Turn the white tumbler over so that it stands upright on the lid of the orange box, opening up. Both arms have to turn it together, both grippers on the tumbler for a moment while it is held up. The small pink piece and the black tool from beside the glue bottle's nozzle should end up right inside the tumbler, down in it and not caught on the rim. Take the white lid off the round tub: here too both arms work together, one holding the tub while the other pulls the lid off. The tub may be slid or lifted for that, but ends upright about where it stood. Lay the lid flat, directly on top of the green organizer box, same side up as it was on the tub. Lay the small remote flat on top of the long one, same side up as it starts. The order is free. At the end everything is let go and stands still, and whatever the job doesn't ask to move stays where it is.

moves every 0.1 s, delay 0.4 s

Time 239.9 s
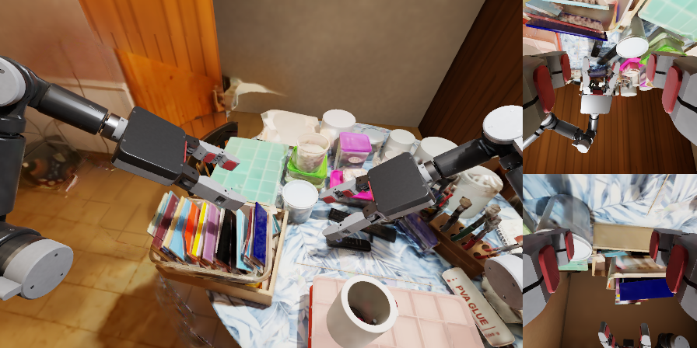C545 R544648355430571507488497401106e616589289 L482610352573567512487497599106e399579295 E500547

B513514485
B514514485
B514514484
B514514485
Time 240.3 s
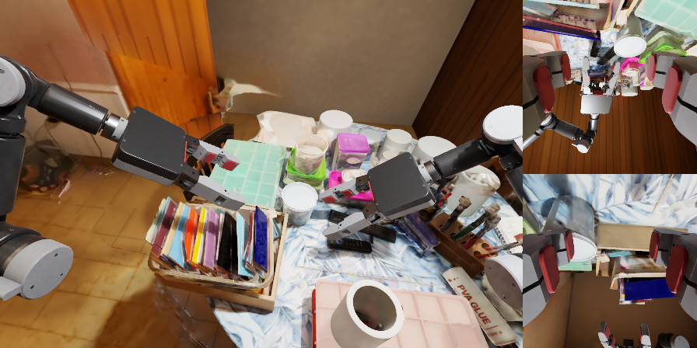C546 R546650355430571507488497401106e617591290 L484612353573567512487497599106e400582295 E500547

B513514485
B513514485
B513513485
B513513484
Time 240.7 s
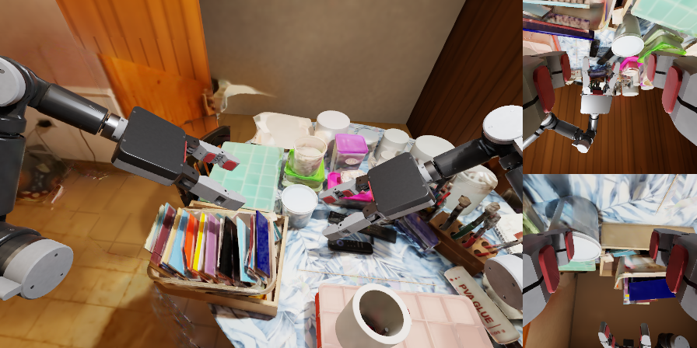C546 R543647356430571507488497401106e615587290 L481609353573567512487497599106e398578296 E500547

B513513485
B513514484
B514514484
B514514485
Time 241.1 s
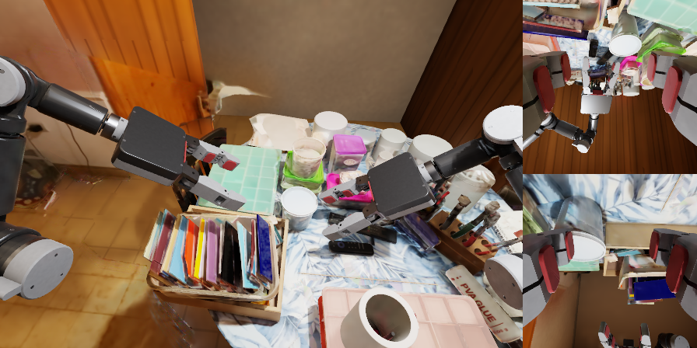C545 R550650359430571507488497401106e622590294 L488612357573567512487497599106e405581299 E500547

B514514485
B513514485
B513514485
B513514485
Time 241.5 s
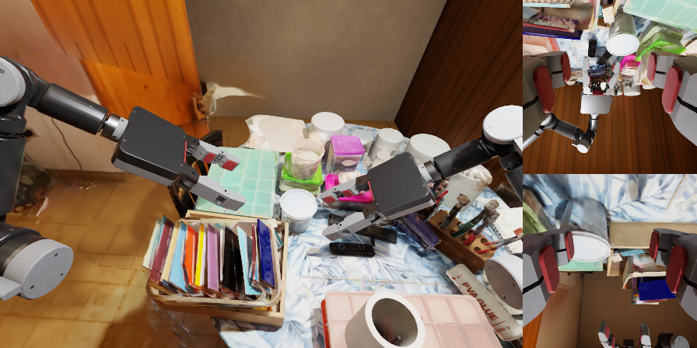C545 R541649358430571507488497401106e613590292 L479611356573567511487497599106e396580298 E500547

B513514484
B513514485
B513514485
B513513485
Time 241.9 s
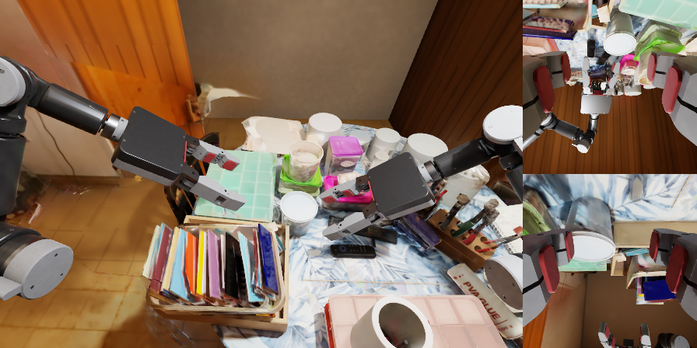C546 R545651352430571507488497401106e617592287 L483613349573567512487497599106e400583291 E500547

B514513485
B514514484
B513514484
B513514485
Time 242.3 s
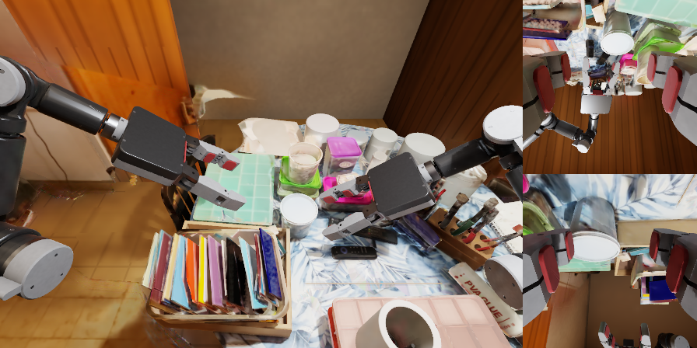C545 R547650356430571507488497401106e618590290 L485612353573567512487497599106e401581296 E500547

B513514485
B513514485
B510510489
B507507493
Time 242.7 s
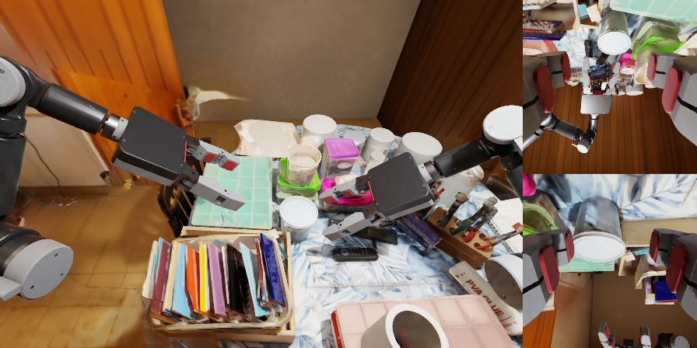C545 R545646355430571507488497401106e617587290 L483608353573567512487497599106e400577295 E500547

hold
hold
hold
hold
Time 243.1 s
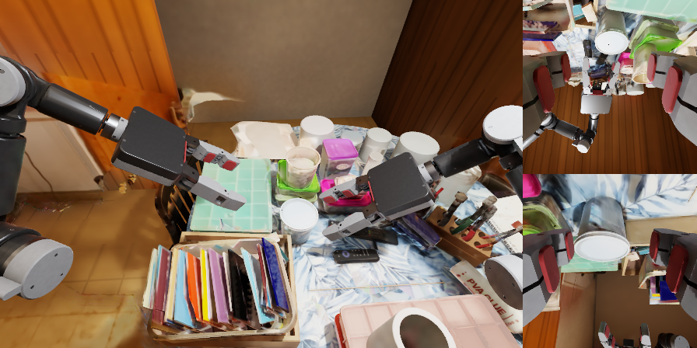C546 R547647354430571507488497401106e619588289 L485609352573567512487497599106e402578294 E500547

hold
R502507502 L505508501
R503515504 L510515502
R504527506500501499500 L519530503
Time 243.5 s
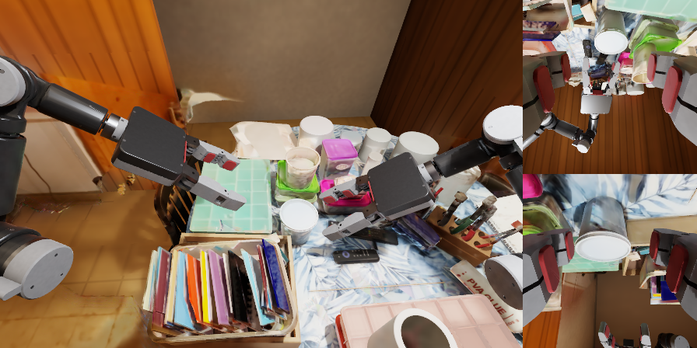C546 R545650349430571507488497401106e616590283 L483612346573567512487497599106e400581288 E500547

R506535508 L525540505
R505528505 L529547504499501501500
R503519504 L531550505
R501509502 L529546504
L527544504
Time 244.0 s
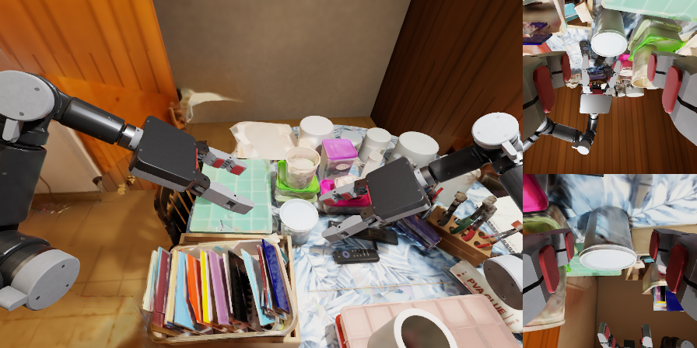C546 R546658351430571508488498401106e616590284 L489620349574567513486497599106e402585287 E500547

Re500504498 L520533503
Re500504497 L513520501499501500500
L506509501e502494503
L501501500
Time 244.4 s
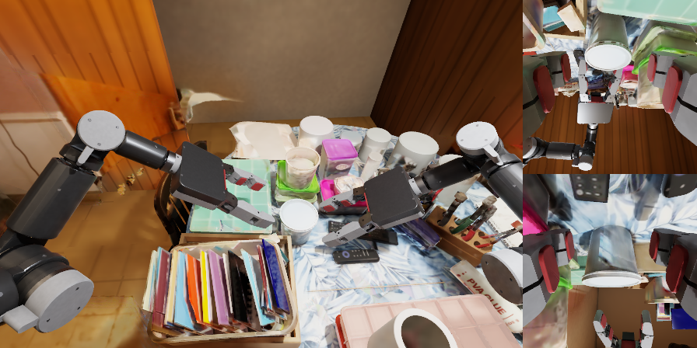C546 R548666352431572507487498401106e615588285 L501640352573567512487497599106e409589284 E500547

hold
hold
hold
hold
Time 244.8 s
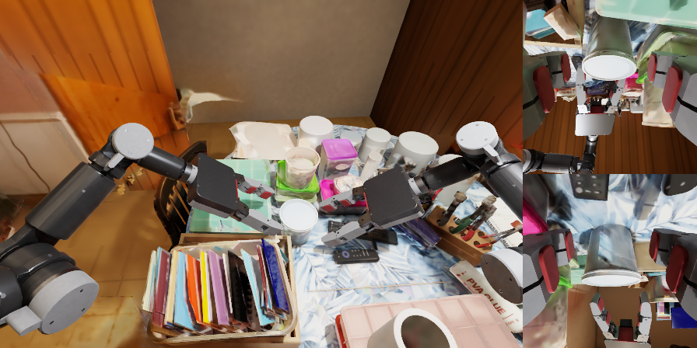C546 R548665352430571507487498401106e614588285 L506648352573567510488498599106e412588285 E500547

R496503500 L501501500
R492506501 L502502500
R485512501 L503504500
R479517502e487507499 L503506500
R476515502501500500500e486506500 L503506500
R474515502 L504507501e497497502
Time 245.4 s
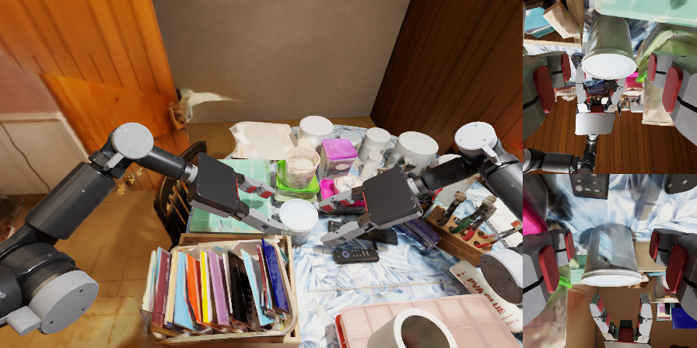C546 R546666353430571507487498401106e613589285 L506648352573567510488498599106e412588285 E500547

R475507501 L504506500
R476504501 L503507500
R479501502 L504506500
R483500502 L504506500
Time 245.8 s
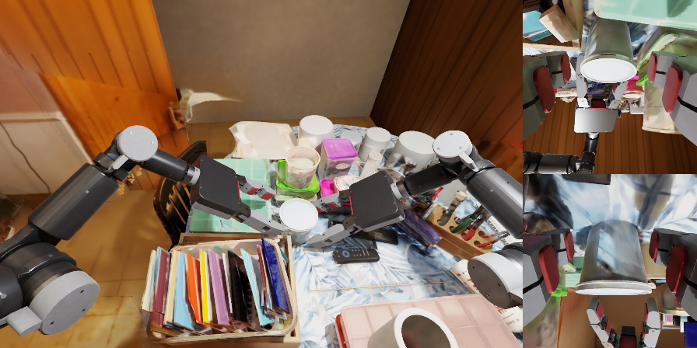C546 R537671354430571509487499401106e608590286 L508650352573567510488498599106e412588285 E500547

R490499501 L504505500
R495499500 L503504500
R498500500500500500471 L502502500e496499502
R499500500500500500471 Le494499502
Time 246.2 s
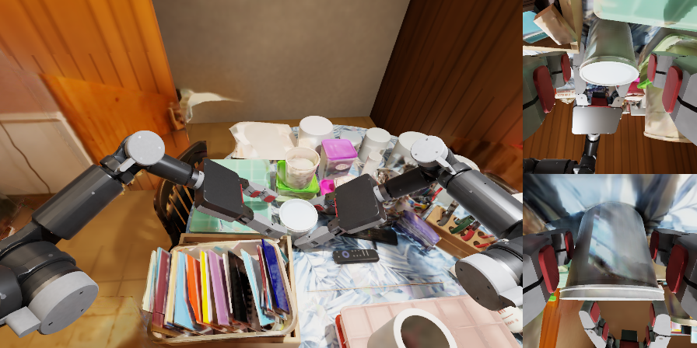C546 R528674355430571508487499401106e603590287 L509654352573567510488498599106e412587285 E500547

hold
R500500500
R500501499
hold
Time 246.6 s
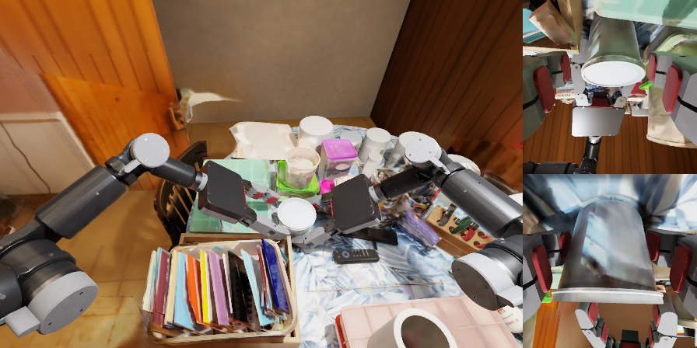C546 R526675355431572508487499401087e602589287 L511655352573567510489498599106e412586286 E500547

hold
hold
hold
hold
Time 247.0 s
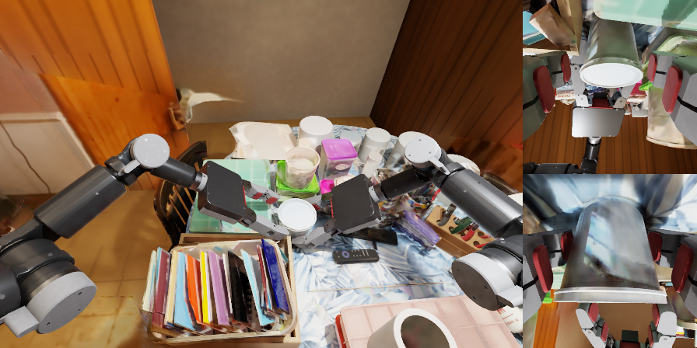C546 R526675355431572508487499401087e602589287 L510655352573567510489498599106e412586286 E500547

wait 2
L504502502
L507505504
L511506503500500499500
L512507503
L510506502
L508503501
L505501501
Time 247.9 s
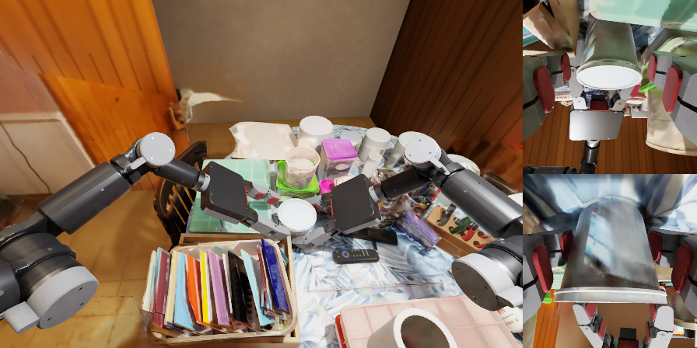C546 R526675355431572508487499401087e602590287 L512657353573568510488497599106e414582287 E500547

R500502501 L503503501
hold
R500498500
R500498500 L500500500500501500482
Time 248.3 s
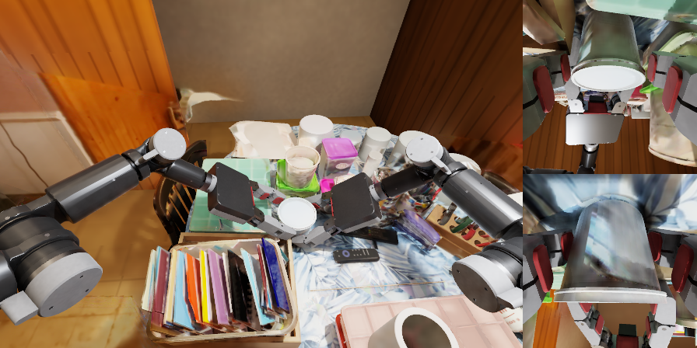C546 R527673366431572508487499401087e603590298 L517658365574567511488498599106e419574300 E500547

L500500500500501500482
hold
hold
hold
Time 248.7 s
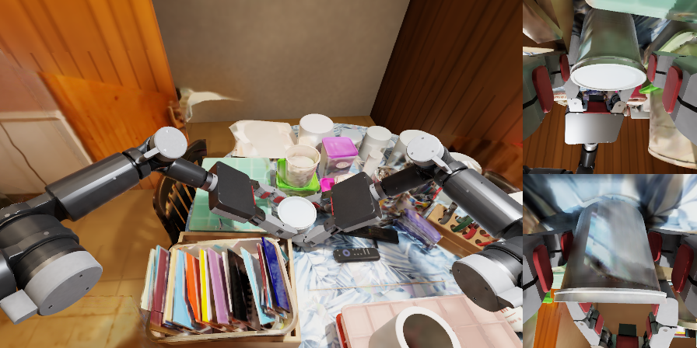C546 R527672366430571508487499401087e603590298 L517657365574567511488497599105e420573300 E500547

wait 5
L500498501
L500496501
L500494500
L500493500
L500492500
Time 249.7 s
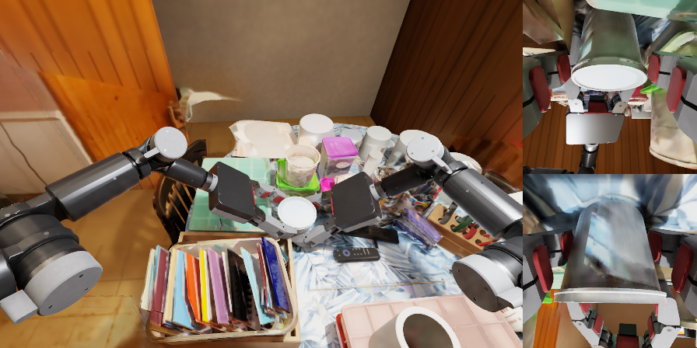C546 R527672366430571508487499401087e603590298 L517657365574567511488497599102e420573300 E500547

L501490500
L501486501
L500483500
L500490500
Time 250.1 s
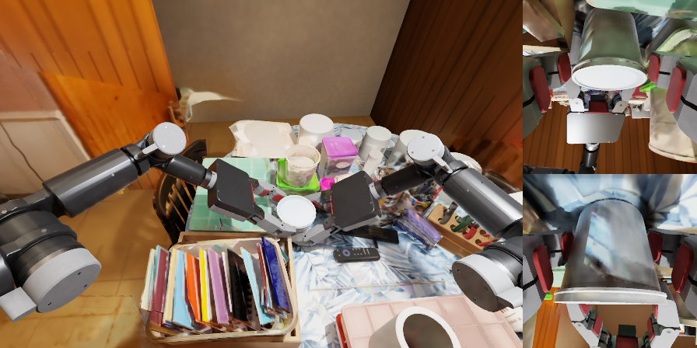C546 R526671366430571509487500401087e603589298 L517655365573568510489497599101e420571300 E500547

R499497499 L500496499
Le497495503
R500503500 Le499488504
Re501507499 L497501499e505490502
